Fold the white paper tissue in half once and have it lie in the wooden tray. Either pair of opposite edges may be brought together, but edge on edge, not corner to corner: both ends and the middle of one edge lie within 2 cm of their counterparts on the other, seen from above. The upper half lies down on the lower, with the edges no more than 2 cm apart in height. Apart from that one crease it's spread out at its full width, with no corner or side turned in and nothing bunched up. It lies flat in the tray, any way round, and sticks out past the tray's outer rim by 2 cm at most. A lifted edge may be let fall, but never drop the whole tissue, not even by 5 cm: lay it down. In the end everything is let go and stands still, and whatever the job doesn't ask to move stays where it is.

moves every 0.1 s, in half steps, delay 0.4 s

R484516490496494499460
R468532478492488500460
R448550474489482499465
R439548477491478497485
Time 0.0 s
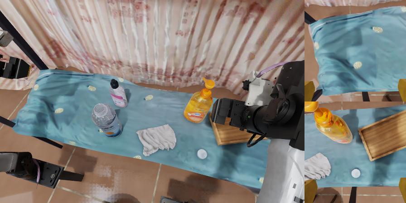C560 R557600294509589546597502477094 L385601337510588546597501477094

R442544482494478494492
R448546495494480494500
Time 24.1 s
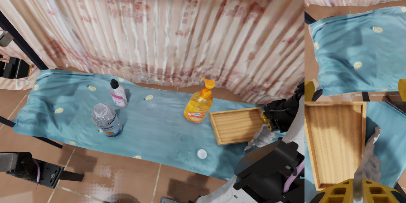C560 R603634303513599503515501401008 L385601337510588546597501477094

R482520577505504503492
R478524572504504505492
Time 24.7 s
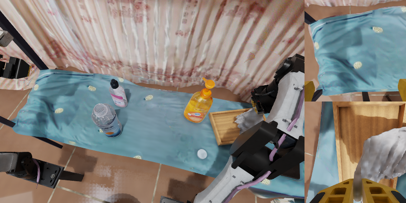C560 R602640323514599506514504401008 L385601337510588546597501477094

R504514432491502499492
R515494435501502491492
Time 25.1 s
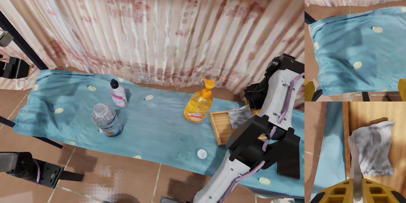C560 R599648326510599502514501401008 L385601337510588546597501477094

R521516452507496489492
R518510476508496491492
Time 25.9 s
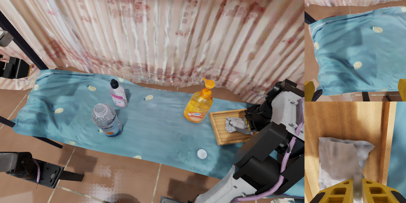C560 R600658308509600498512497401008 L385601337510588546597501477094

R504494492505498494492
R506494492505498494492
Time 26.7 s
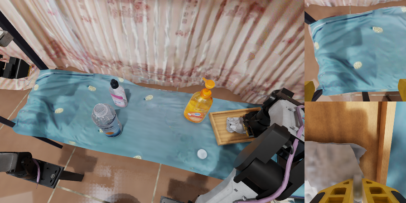C560 R601664305511599500513498401008 L385601337510588546597501477094

R500484494
R500484494
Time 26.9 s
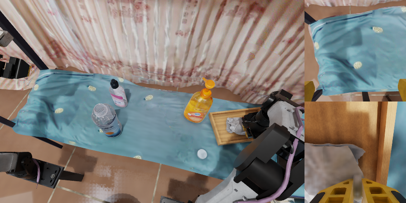C560 R601666305510599500513498401008 L385601337510588546597501477094

R500484494
R501490497
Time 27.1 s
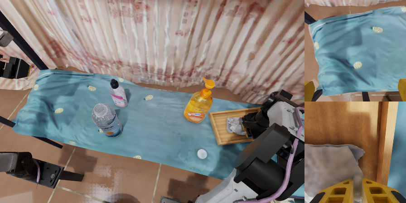C560 R601666305511599500513499401008 L385601337510588546597501477094

R501498496
R499504496
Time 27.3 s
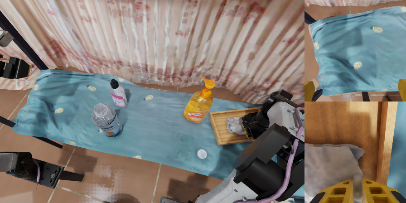C560 R601665304511599501513499401008 L385601337510588546597501477094

R499504498
hold
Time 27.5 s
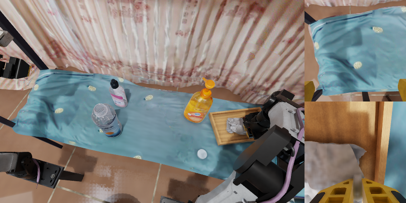C560 R602664304512599502514500401008 L385601337510588546597501477094

hold
hold
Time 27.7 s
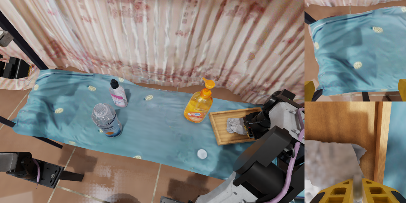C560 R602664304513599502514500401008 L385601337510588546597501477094

R500500500498500501517
R500500500500500500517
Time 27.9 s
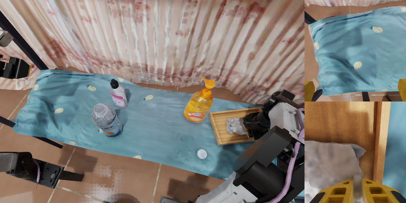C560 R601664304512599502514500401008 L385601337510588546597501477094

R500500500500500500514
hold
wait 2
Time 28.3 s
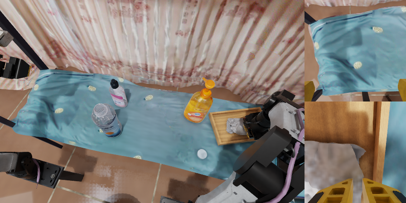C560 R601664304513599501514500401017 L385601337510588546597501477094

R500480500
R500460500
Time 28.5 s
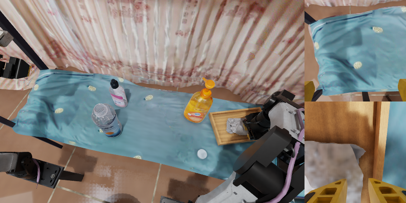C560 R601664304513599501514500401024 L385601337510588546597501477094

R495438504
R492424507
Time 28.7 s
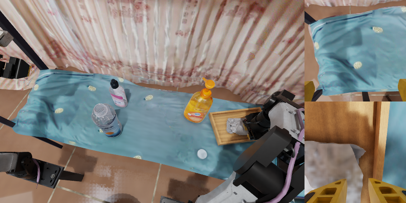C560 R601664304513599501514500401024 L385601337510588546597501477094

R472410511
R459402515
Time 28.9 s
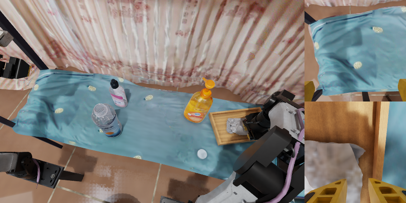C560 R601663304512599501514499401024 L385601337510588546597501477094

R447410518
R445422517
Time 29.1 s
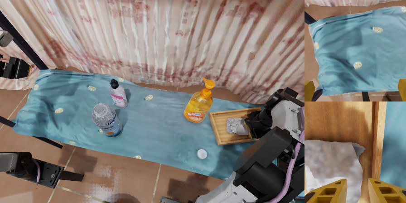C560 R602659304512599501514500401024 L385601337510588546597501477094

R459452504495504504500
R475476495495504504500
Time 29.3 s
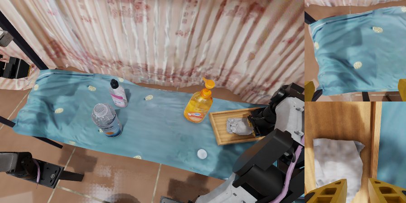C560 R602653305513599502514500401024 L385601337510588546597501477094

R485490492497504503500
R490494495
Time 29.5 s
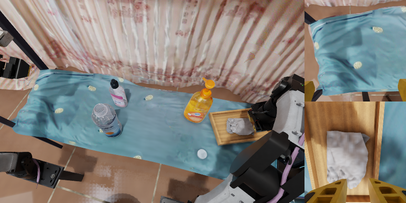C560 R598646308514599503515501401024 L385601337510588546597501477094

R493494498
R494494500
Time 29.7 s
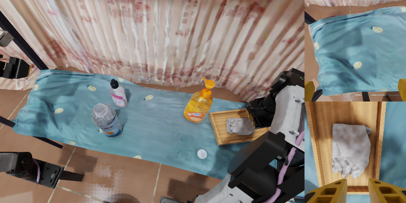C560 R596642308513599502515500401024 L385601337510588546597501477094

R494494502
R494494502
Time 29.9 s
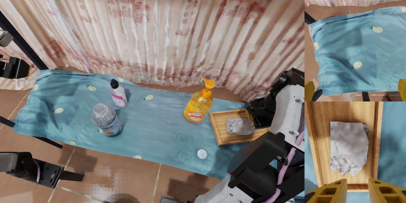C560 R595642308513599501514499401024 L385601337510588546597501477094

R497494503
R497494503
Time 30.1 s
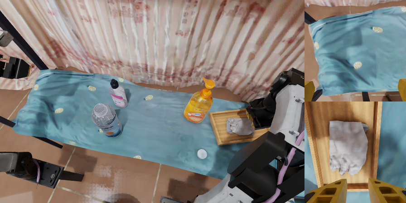C560 R595642307512599501514499401024 L385601337510588546597501477094

R499496503
hold
